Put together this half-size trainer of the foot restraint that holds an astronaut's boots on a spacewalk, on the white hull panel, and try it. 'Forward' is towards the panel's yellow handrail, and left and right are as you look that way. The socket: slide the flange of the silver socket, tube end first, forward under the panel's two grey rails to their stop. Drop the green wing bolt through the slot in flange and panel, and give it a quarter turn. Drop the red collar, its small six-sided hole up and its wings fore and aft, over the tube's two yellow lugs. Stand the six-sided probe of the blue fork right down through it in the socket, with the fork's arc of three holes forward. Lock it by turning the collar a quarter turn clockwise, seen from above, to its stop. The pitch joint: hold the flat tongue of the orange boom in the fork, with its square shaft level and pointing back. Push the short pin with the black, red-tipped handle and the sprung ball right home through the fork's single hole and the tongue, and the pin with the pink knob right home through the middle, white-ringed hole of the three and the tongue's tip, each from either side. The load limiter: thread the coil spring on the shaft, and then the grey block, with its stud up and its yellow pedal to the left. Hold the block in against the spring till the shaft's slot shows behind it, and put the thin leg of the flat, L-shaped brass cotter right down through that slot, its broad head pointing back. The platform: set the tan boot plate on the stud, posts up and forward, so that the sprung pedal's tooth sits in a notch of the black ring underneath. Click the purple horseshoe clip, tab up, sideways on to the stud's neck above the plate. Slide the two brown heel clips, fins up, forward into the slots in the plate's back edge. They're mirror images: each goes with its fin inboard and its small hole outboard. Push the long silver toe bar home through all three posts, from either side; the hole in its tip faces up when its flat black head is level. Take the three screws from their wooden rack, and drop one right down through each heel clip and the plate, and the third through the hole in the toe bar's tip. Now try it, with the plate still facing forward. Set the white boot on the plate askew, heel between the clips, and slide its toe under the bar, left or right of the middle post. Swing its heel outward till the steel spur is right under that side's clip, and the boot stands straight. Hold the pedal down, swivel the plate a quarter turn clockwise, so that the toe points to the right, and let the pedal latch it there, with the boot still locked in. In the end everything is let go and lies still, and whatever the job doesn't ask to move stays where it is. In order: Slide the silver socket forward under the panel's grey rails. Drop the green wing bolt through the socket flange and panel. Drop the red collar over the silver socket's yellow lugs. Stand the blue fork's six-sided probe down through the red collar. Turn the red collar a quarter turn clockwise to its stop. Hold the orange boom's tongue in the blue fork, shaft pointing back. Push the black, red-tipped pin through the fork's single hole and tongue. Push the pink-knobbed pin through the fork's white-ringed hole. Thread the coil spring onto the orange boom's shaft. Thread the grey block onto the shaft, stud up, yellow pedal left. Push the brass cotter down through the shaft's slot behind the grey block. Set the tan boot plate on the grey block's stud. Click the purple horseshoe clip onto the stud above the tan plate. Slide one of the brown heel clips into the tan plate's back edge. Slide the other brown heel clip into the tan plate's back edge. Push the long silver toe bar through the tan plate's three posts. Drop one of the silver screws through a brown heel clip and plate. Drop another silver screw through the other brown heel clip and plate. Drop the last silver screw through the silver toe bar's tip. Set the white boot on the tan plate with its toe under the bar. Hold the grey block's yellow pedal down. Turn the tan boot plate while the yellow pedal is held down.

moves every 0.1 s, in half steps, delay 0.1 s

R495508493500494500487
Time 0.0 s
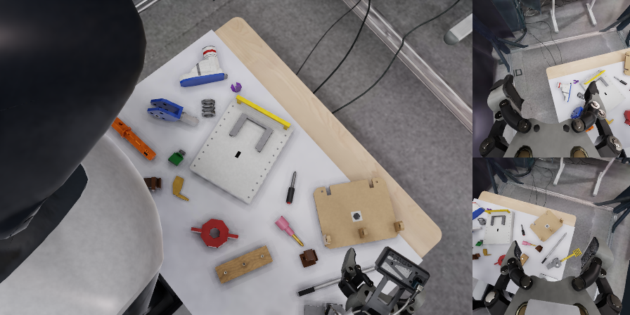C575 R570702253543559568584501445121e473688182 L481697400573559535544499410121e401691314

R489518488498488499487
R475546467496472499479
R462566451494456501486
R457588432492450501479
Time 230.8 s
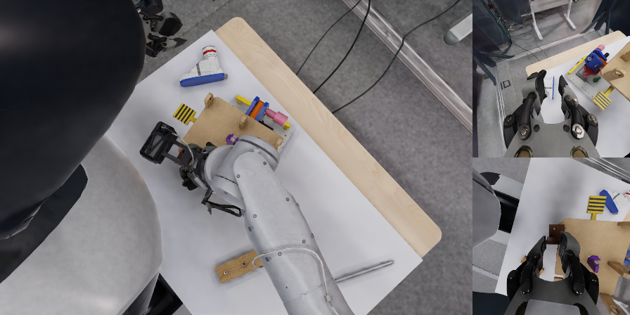C575 R480726304453584527549499587025e542671215 L478717371585547523526499403022e375626369

hold
hold
hold
R499500502503510497490
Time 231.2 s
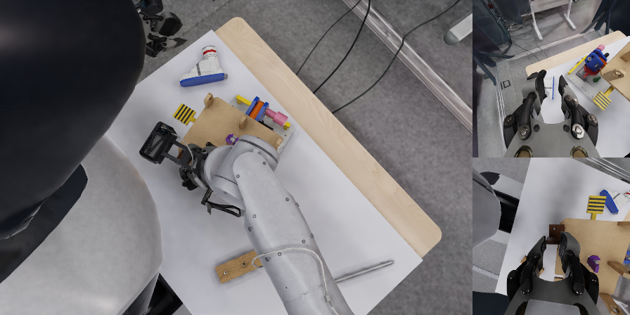C575 R480726304453584527549499587025e541671215 L478717371585547523526499403022e375626369

R496500502505518494490
R499500502504512495490
hold
R503498503
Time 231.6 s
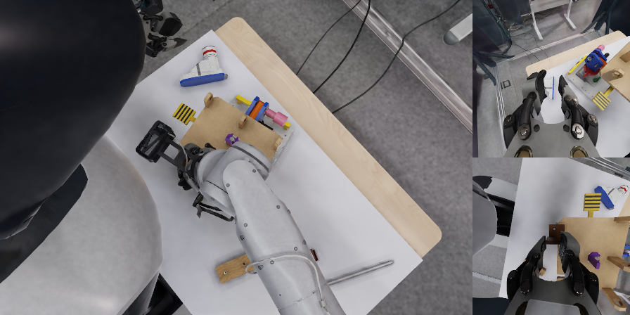C575 R479726305458585532556496583025e540672214 L478717371585547523526499403022e375626369

R503498505
R507500508
R508498512
R510498510
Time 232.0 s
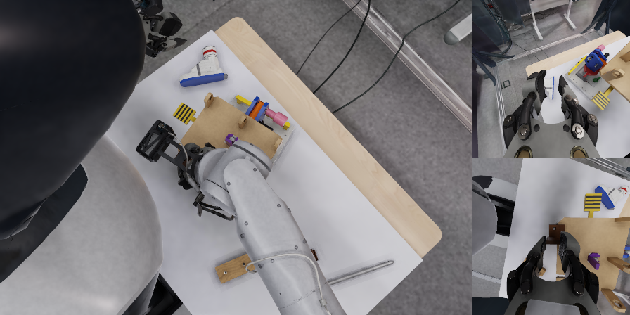C575 R479726305458585532555496583025e540672214 L478717371585547523526499403022e375626369

R513498513
R516498515
R500500500500500500490
R500500500
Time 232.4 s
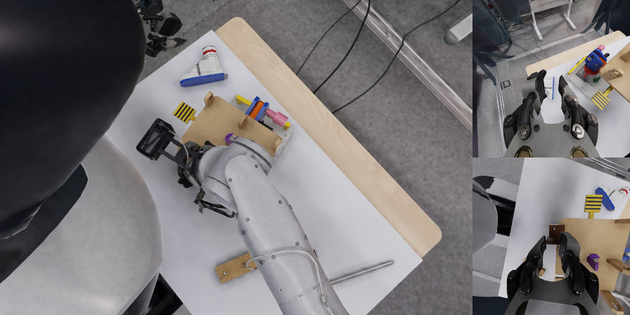C575 R479726306457585531554497584025e540672215 L478717371585547523526499403022e375626369

hold
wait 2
R500500503502506501490
R499500504503512500490
R500500503503508500490
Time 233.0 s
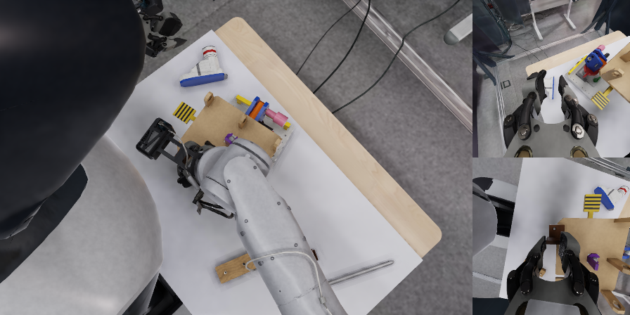C575 R479726306458585533557497582025e540672215 L478717371585547523526499403022e375626369

R503500503
R503500503
R503500505
R505500507
R505500507
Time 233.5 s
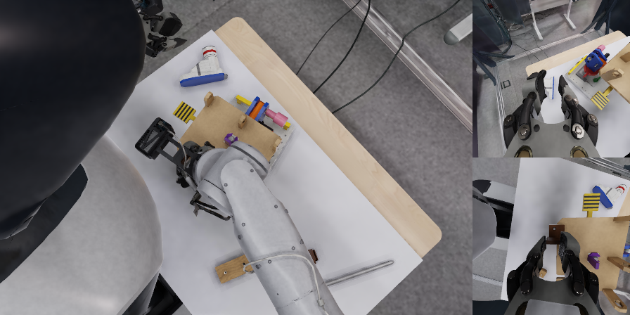C575 R479726306458584534558496581025e540673214 L478717371585547523526499403022e375626369

R505500507
R508498506
R508498506
R507500508
R505500507
R506500505
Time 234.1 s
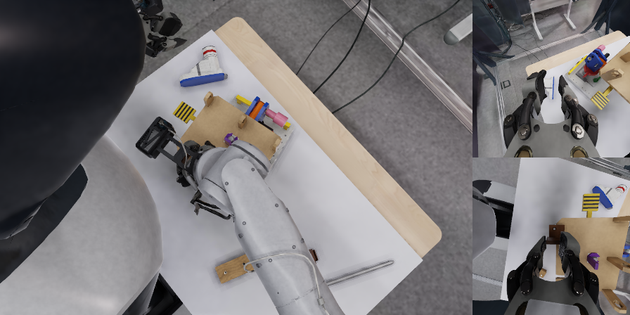C575 R479726307458584534558496581025e540673214 L478717371585547523526499403022e375626369

R505500504
R505500504
R500500500
hold
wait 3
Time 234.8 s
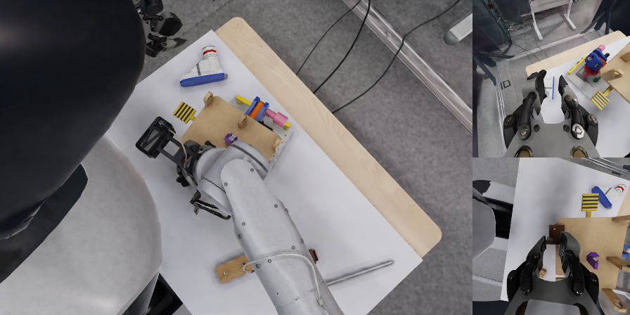C575 R479726307459584534559496581025e540673214 L478717371585547523526499403022e375626369

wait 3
R500500503
hold
R503498505
R505498507
R505498509
R508498512
R510498513
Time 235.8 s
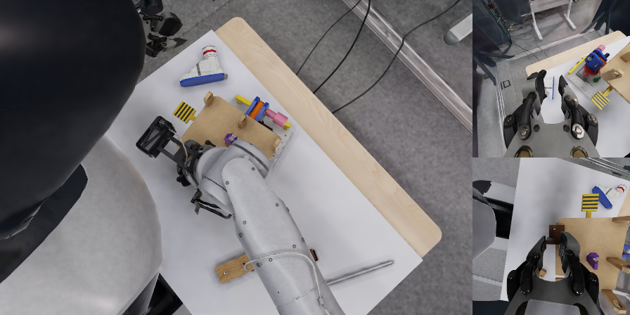C575 R479726307458584534558496581025e540673215 L478717371585547523526499403022e375626369

R513498516
R513498516
R513498516
R511498514
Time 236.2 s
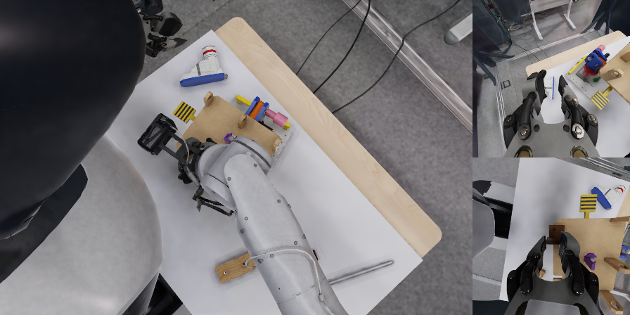C575 R480726308458584533558497581025e540673216 L478717371585547523526499403022e375626369

R513498513
R513498513
R511498512
R512498510
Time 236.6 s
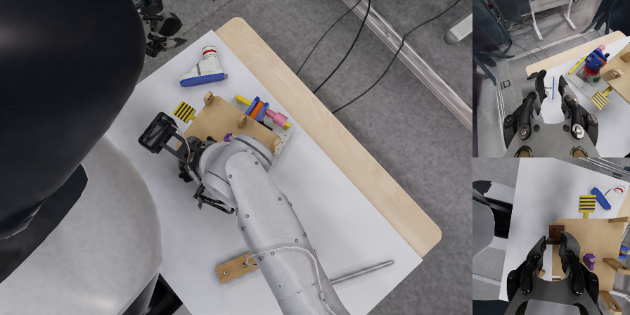C575 R480726309457584533558497582025e540673216 L478717371585547523526499403022e375626369

R512500510
R511500509
R508500506
R508500506
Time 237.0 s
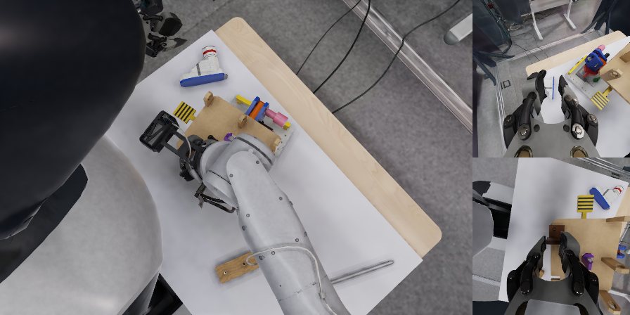C575 R480726309458584534558496581025e540673216 L478717371585547523526499403022e375626369

R508500506
R508498506
R508496506
R509496508
R506496505
R506496505
R506496505
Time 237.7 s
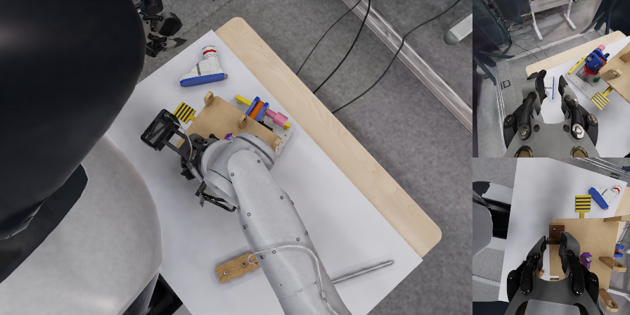C575 R481726310458584534559496581025e540673217 L478717371585547523526499403022e375626369

R506498505
R505498504
R505498504
R505498504
R505498504
R505498504
R505498504
R505498504
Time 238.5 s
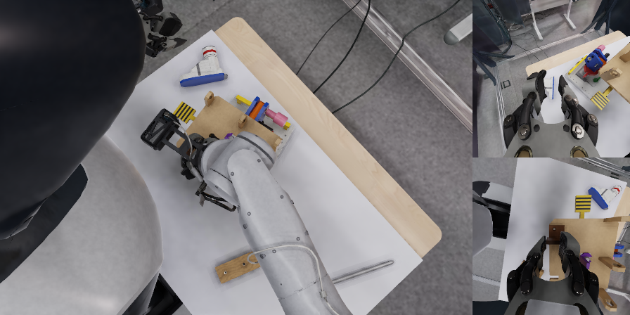C575 R481726310458584534558496581025e540672217 L478717371585547523526499403022e375626369

R503500500
R500502497
R500502497500498500514
R500502497500498500514
R500502497500500500511
R495502496
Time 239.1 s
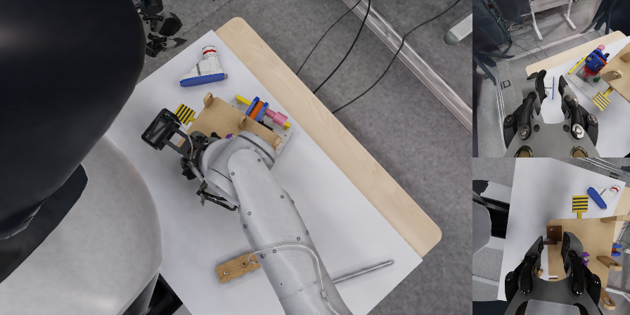C575 R482726310459584535558495581037e540672217 L478717371585547523526499403022e375626369

R494502495
R494502495
R494502495
R494502495
R494502495
R495502496
R495500496
R497500497
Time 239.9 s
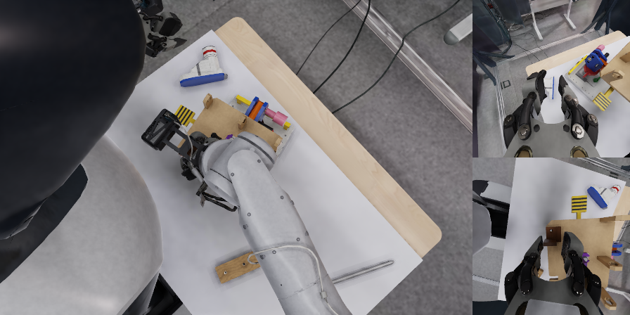C575 R482726310459584534558495581037e540672216 L478717371585547523526499403022e375626369

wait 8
R503494497
R504490495
R515472491
R527458486498504499500
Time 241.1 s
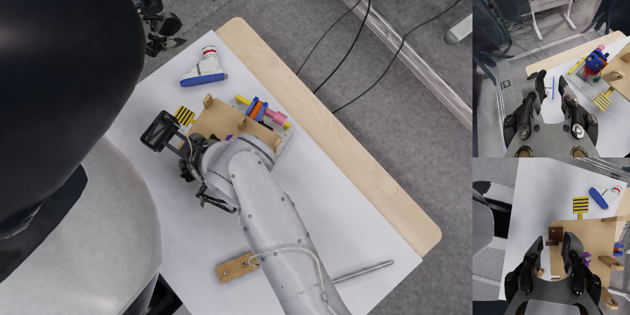C575 R481724309457584534558497581037e541672215 L478717371585547523526499403022e375626369

R542454477501520498500
R552458467504536498500
R562480449501556498500
R571498441501570498500
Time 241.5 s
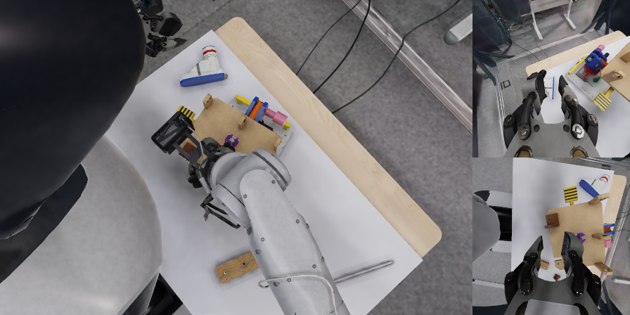C575 R489716304465583543573496568037e543668205 L478717371585547523526499403022e375626369

R570518433502574501500e469490380
R570528433502574501500e461488389
R565542429502576501500
R564546431502576501500
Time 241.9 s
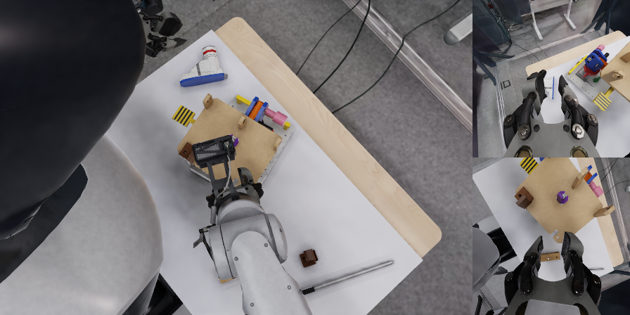C575 R505719292494582557598494519037e538666184 L478717371585547523526499403022e375626369

R561556428500574503500
R564558431500574503500
R567568430500576503500
R567574433502576501500e428540468
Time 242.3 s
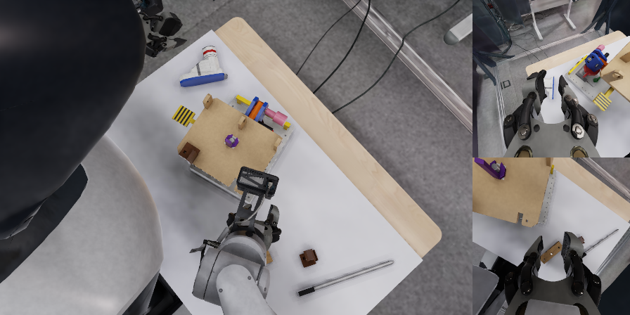C575 R522731277529580552590496456037e527667172 L478717371585547523526499403022e375626369

R561582434502576501500e383566467
R557590433503578505500
R552598436502574507500
R550604438501570506500
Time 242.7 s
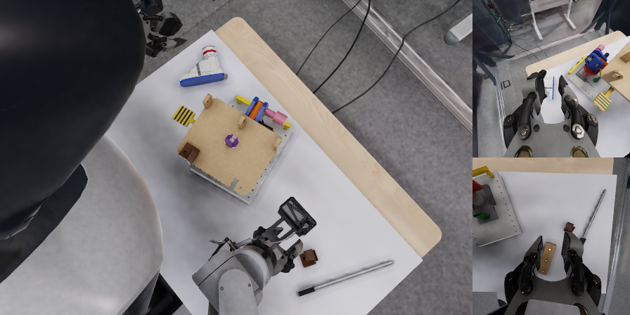C575 R536747265552579532556498417037e506677169 L478717371585547523526499403022e375626369

R540592460502550504500
R532580477502532504500
R522548492500516503500e436526538
R513524497499508502500e443518529
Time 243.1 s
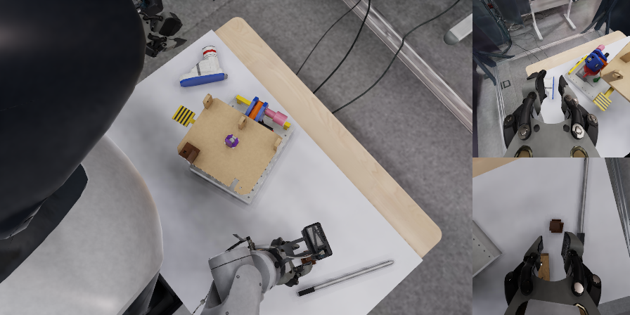C575 R543762260557579520535499406037e488685174 L478717371585547523526499403022e375626369

R500512497500506503500
R500506497
hold
hold
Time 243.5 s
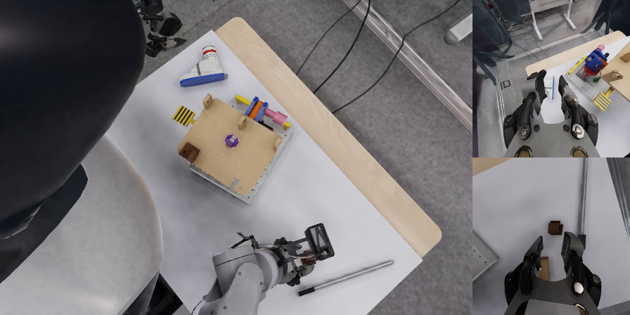C575 R543764260557580519532499405037e482687178 L478717371585547523526499403022e375626369

R506508499
R510516500
R519526505e473512530
R528534507e467518540
R519532502502506501500
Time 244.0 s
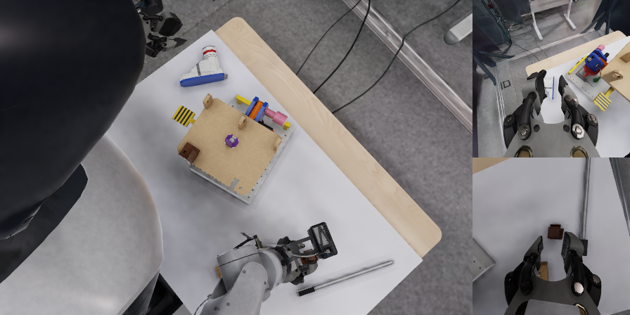C575 R546767261557579520533499406037e480689181 L478717371585547523526499403022e375626369

R514522501
R507510503500502500463
R504502501500502500463
R503498500500500500476
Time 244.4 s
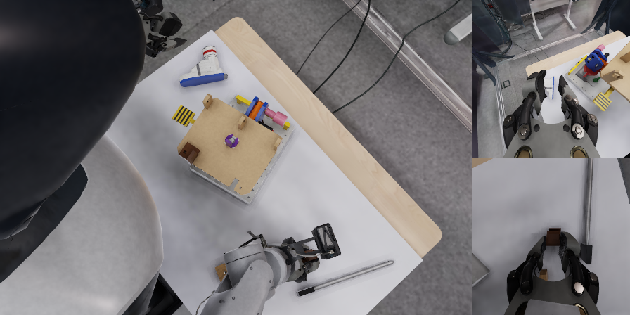C575 R548771261558580519531499405025e478690185 L478717371585547523526499403022e375626369

R503500500500500500476
R503500500500500500476e492500504
hold
hold
hold
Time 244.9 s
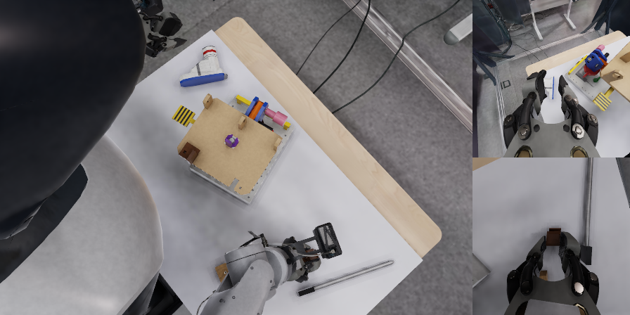C575 R549771261558579519532500405025e478691185 L478717371585547523526499403022e375626369

hold
R498494499
R498488499
R497470503504496501490
R496458505510492500490e479488478
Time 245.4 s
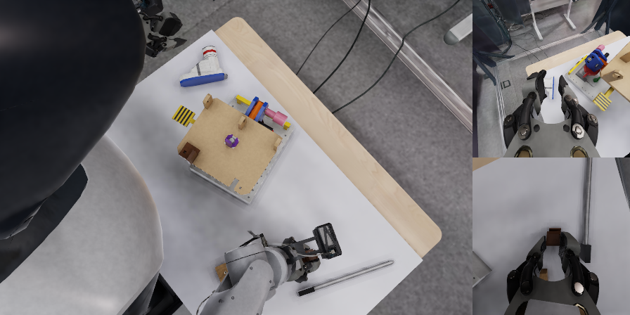C575 R548769261557580520532501405025e476689183 L478717371585547523526499403022e375626369

R482454509524476502490e472470452
R467458512535464505490
R462460505537452502490
R460462509540442499490
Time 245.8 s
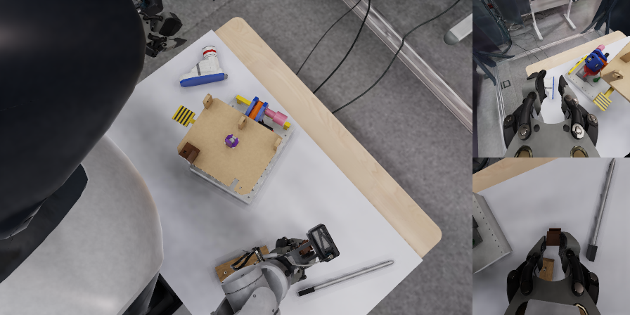C575 R543761266547574547551520417025e475684174 L478717371585547523526499403022e375626369

R457466506534436496490
R458470504526434493490
R460470509520430488490
R460470511515430484490
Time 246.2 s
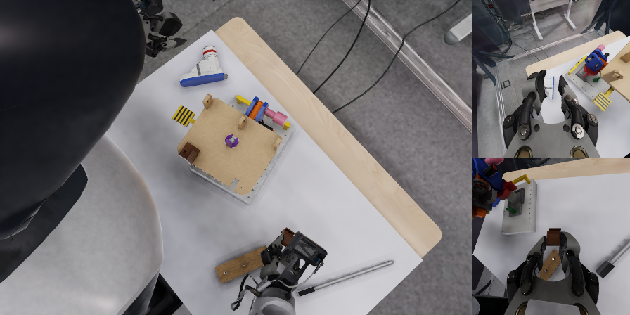C575 R532753270517557580583536457025e485675162 L478717371585547523526499403022e375626369

R459468516508428478490
R456466519502428476490
R457462522497430472490e568492511
R456462523492430468490e566494517
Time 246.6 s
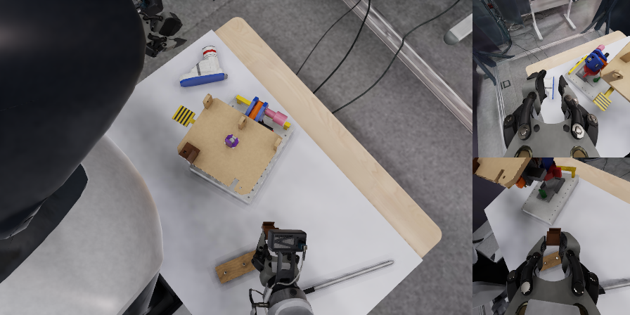C575 R520746273477555580597520514025e503672161 L478717371585547523526499403022e375626369

R454460525486434463490
R456458526481438459490
R452456528477442456490
R453456529474446453490e565518560
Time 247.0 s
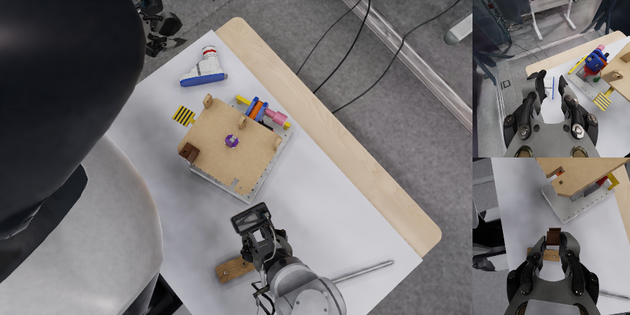C575 R512741276464572559587503550025e513673167 L478717371585547523526499403022e375626369

R447450534468452454490e559534586
R450450534465458451490
R446448538462464449490
R443446542459466446490e683418748
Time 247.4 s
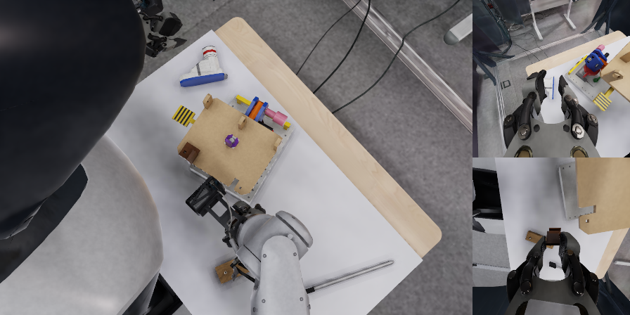C575 R502734279481596522566496575025e527676188 L478717371585547523526499403022e375626369

R466456542467472455490e687344762
R501472527465478451490e645318756
R531486515471486456490e596340699
R548492513481492464490e555372635
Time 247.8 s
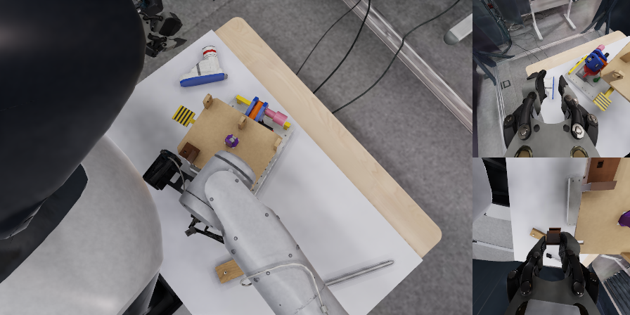C575 R492728285491599508557499582025e544667216 L478717371585547523526499403022e375626369

R539494516495494481490
R511498509501498496490
hold
hold
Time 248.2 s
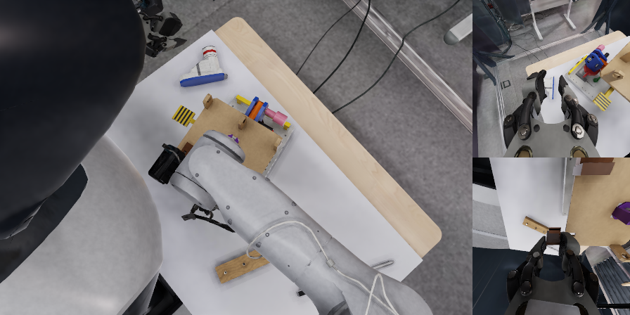C575 R498727287503600503554496584025e550653230 L478717371585547523526499403022e375626369

hold
R502500501
R505498504
R506498505498502499490e508466519
R507496508e510456526
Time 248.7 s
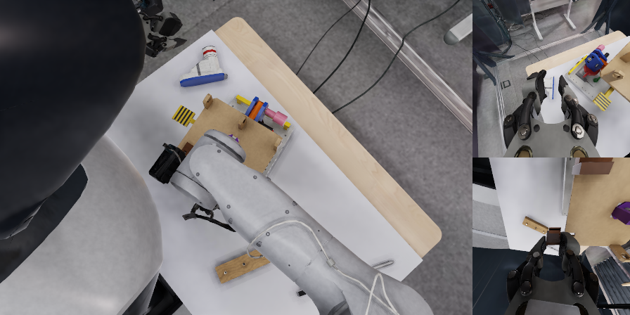C575 R498727288502600502555497583025e551651231 L478717371585547523526499403022e375626369

R511496506
R504498501
hold
hold
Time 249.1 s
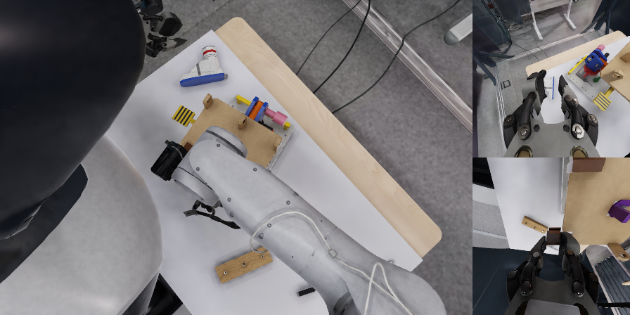C575 R499726288504600502555496583025e552647234 L478717371585547523526499403022e375626369

hold
R500502500
R502504501
R503502505e506468512
R505502507e506456521
R511498509
R508498506
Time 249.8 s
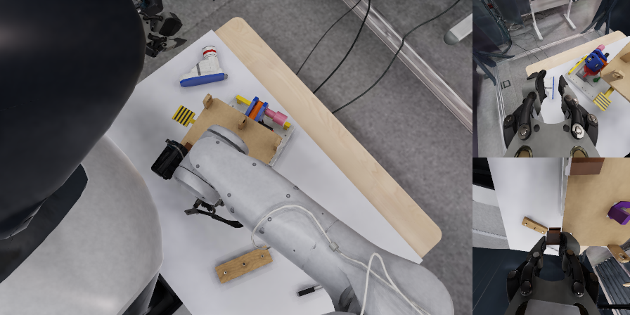C575 R499727289503600502555497583025e552642236 L478717371585547523526499403022e375626369

R503496503e503468513
R502494501e503460515
R506494505
R503498505
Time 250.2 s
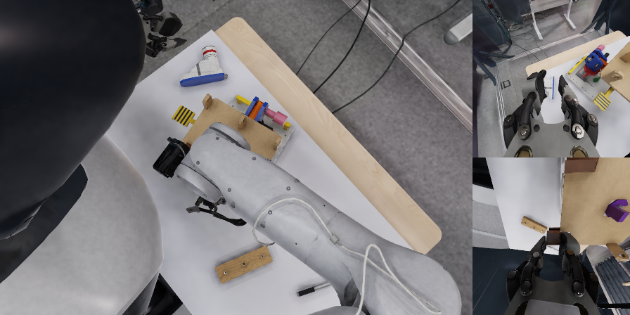C575 R500726290504600502555496583025e552637239 L478717371585547523526499403022e375626369

R504500508
R505502509e500472513
R507500511e499466514
R513498513
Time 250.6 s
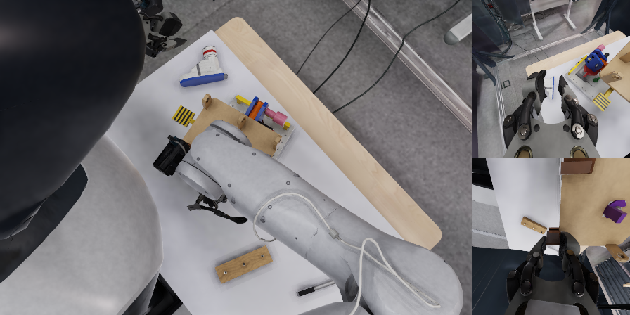C575 R500726291503600501555497583025e552635240 L478717371585547523526499403022e375626369

R510498513
R507498513
R507498513e498482509
R504498511e498480509
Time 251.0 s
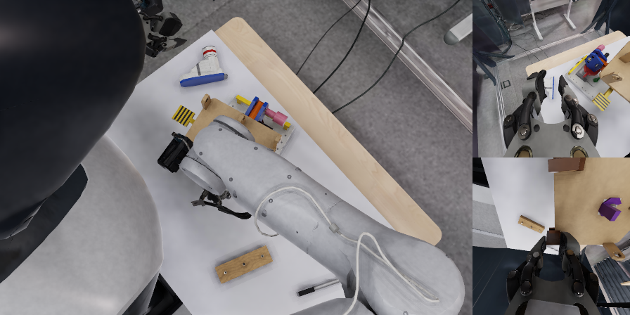C575 R502726292503600501555497583025e552632242 L478717371585547523526499403022e375626369

R507498511
R505500509
R506498512
R506498512
